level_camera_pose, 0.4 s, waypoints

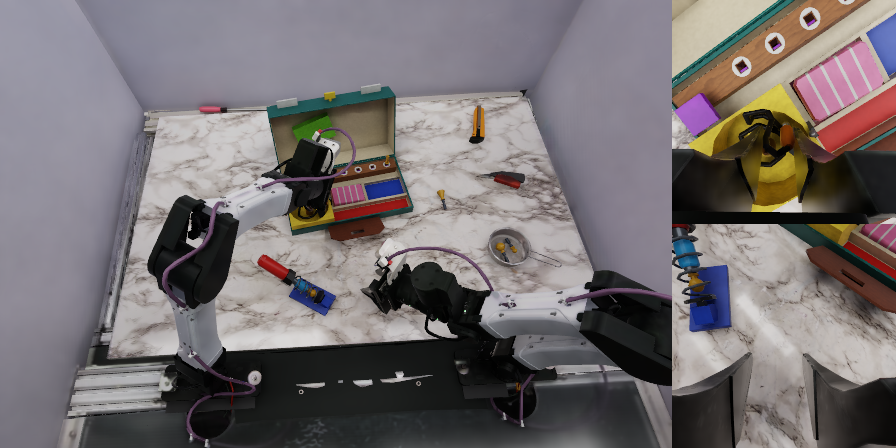R 69 833 313, -73 41 54, 59 -1 81, 50. L -57 839 538, 23 76 60, 93 0 -36, 29. Camera 890, -1 88 48, 100 2 0
R517708328427541554559499581050 L486710385523576560593500464029

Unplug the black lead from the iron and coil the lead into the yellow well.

R507705320421542544549500587050 L485712384523577559593500464000
